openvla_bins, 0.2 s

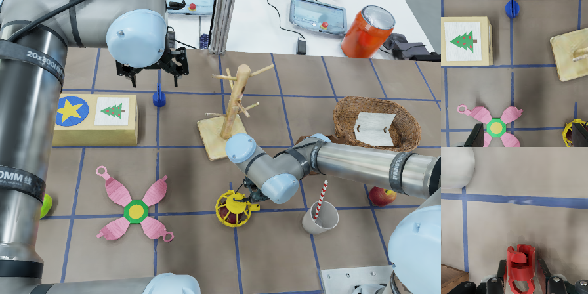R 166 128 1030, 38 41 83, -92 28 28, 36. L -149 -144 724, -10 45 89, 99 -4 13, 88. Camera 954, 14 -50 -86

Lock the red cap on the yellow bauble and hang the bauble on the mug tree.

128 128 128 128 128 128 96 128 128 128 128 128 128 255
